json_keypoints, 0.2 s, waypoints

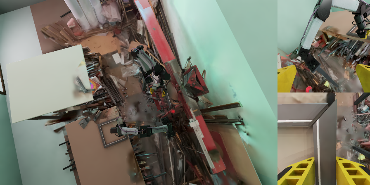R -452 -102 -61, 2 33 -94, 100 -2 2, 27. L -24 24 256, -54 -79 -28, -70 61 -38, 94. Camera -248 -97 1397, 7 17 -98, 93 -36 0
{"right": {"points": [-454.5, -141.9, 52.0, -475.7, -102.0, -61.7, -428.5, -102.8, -60.9]}, "left": {"points": [41.4, 119.5, 289.0, -63.4, 58.7, 234.5, 16.2, -10.4, 277.2]}}

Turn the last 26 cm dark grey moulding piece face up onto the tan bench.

{"right": {"points": [-456.4, -142.9, 52.0, -464.1, -103.2, -61.4, -444.1, -103.5, -61.1]}, "left": {"points": [41.5, 119.5, 288.8, -63.4, 59.0, 234.1, 16.6, -10.6, 277.1]}}
